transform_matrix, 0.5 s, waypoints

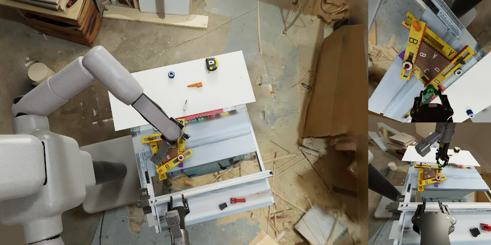R 401 -204 107, 7 79 -61, 100 -4 7, 41. L 480 77 55, 14 12 -98, -65 76 0, 52. Camera 460 -84 1135, 4 18 -98, 97 -23 0
right matrix: -0.028 0.997 0.074 0.401 0.615 -0.041 0.788 -0.204 0.788 0.067 -0.612 0.107; gripper: 0.041
left matrix: -0.747 -0.650 0.137 0.480 -0.639 0.760 0.122 0.077 -0.184 0.003 -0.983 0.055; gripper: 0.052

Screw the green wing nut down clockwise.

right matrix: -0.027 0.997 0.073 0.401 0.614 -0.041 0.788 -0.204 0.789 0.066 -0.612 0.107
left matrix: -0.887 -0.430 0.167 0.479 -0.422 0.903 0.082 0.077 -0.187 0.002 -0.982 0.055; gripper: 0.051
